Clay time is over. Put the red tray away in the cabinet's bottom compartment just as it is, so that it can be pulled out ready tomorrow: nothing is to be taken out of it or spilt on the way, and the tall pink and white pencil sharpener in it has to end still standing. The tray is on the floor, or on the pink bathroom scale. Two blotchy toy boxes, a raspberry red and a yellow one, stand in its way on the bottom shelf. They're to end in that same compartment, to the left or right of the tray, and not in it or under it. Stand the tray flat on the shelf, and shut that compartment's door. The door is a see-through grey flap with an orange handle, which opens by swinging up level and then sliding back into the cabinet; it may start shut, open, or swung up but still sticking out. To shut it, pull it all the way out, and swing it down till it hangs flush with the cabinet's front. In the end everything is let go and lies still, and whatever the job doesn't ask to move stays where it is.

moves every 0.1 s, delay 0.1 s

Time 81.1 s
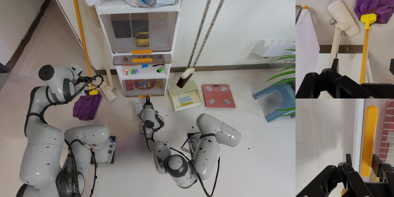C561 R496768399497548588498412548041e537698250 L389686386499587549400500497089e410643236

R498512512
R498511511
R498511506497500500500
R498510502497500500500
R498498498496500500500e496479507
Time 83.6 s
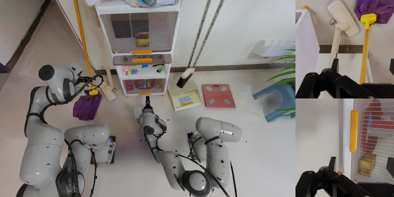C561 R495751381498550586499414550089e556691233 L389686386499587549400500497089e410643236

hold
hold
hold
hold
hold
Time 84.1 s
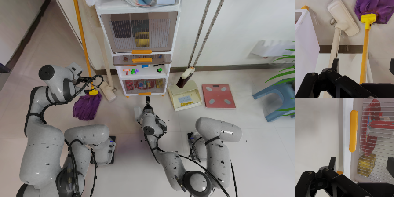C561 R496750381498550587498413550089e557692233 L389686386499587549400500497089e410643236

hold
hold
hold
hold
hold
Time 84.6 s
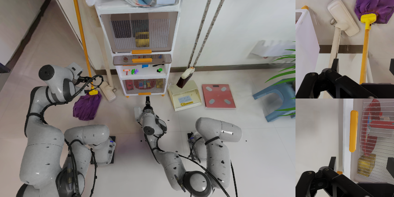C561 R496750381498550587498413550089e557692233 L389686386499587549400500497089e410643236

hold
hold
hold
hold
hold
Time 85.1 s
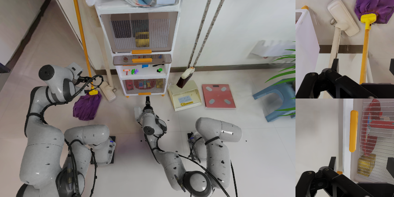C561 R496750381498550587498413550089e557692233 L389686386499587549400500497089e410643236

done
